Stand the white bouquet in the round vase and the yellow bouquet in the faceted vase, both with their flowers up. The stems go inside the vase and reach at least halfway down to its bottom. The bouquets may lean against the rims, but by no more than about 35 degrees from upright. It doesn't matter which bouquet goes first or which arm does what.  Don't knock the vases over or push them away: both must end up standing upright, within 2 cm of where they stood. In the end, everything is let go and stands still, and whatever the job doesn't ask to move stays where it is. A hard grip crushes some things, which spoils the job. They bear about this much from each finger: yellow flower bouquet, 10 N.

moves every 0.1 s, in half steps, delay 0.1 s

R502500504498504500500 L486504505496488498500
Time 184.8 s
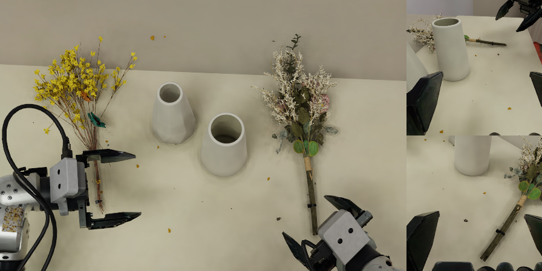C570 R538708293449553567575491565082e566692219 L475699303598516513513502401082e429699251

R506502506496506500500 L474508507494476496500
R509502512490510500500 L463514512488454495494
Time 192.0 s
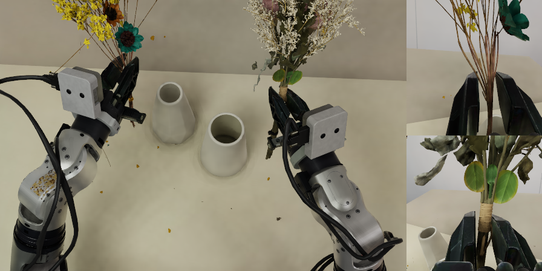C570 R523670330461502592591517538012e551696257 L476670343542501591588475459014e442693269

R443450517545504522490 L557438525549524486500
R456478510533504514490 L541470516536516490500
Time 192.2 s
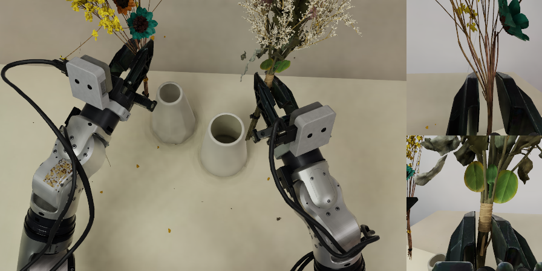C570 R518664332463485592590519540012e546698258 L482664345549484586583477449014e445693271

R468492504524504509490 L527488511528510493500
R482502501512502503490 L510496506516504495500
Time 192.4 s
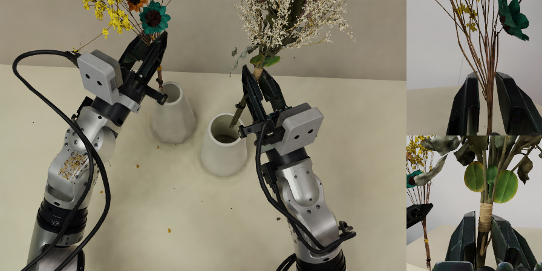C570 R515662333465475590589520540012e542700258 L486662347553475581579480442014e448693272

R488502499 L502496504508502498500
R494502498 L496494502
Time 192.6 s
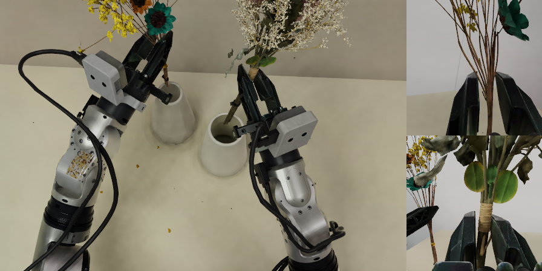C570 R514662334467472590590520540012e540701258 L487662347554471579578481440014e449693272

R492502498 L498492500
R492504498 L496492500
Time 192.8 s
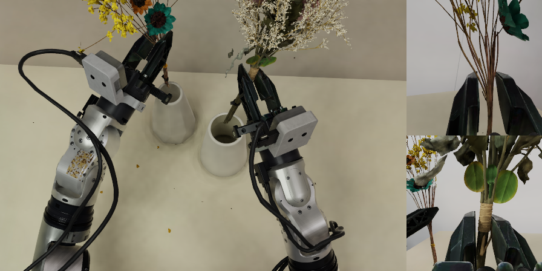C570 R514662334467471590590520540012e540701258 L487662347554471579578481440014e449693272

R492504498 L496492500
R494502498 L496492500
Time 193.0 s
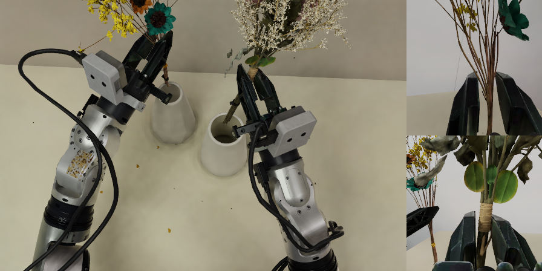C570 R513662334467471590590520540012e540701258 L487662347554471579577481440014e449693272

L496494500
L496496500
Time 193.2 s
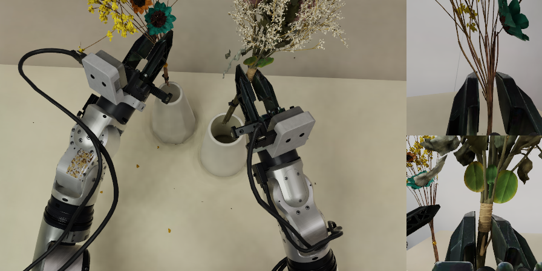C570 R513662333466471590590520540012e540701258 L487662347554470579577482439014e449693272

L496498500
hold
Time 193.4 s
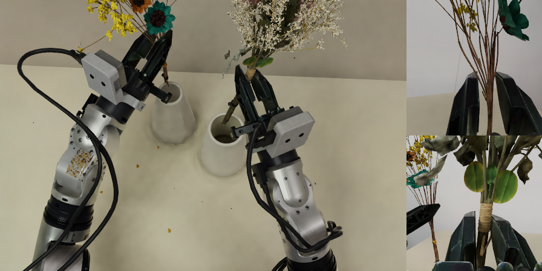C570 R513662333466471590589519540012e540701258 L487661347554470579578482440014e449693272

hold
hold
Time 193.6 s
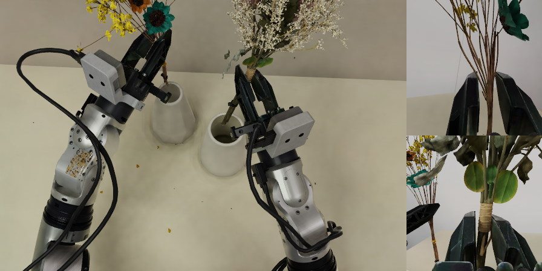C570 R513662333466471590589519540012e540701258 L487661347554470579578482440014e449693272

hold
R504504500 L502504502
R508508500 L502506506
R508518502 L502518506
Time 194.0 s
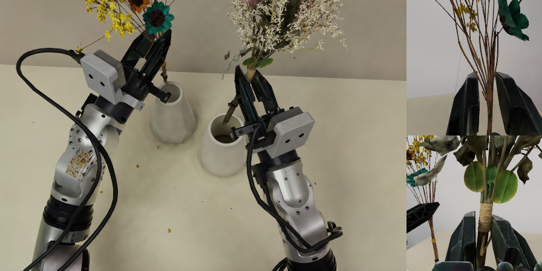C570 R513663333466471589589520540012e540701257 L487661347554470579578482440014e449693272

R508526502 L504526504
R502536500 L508536498
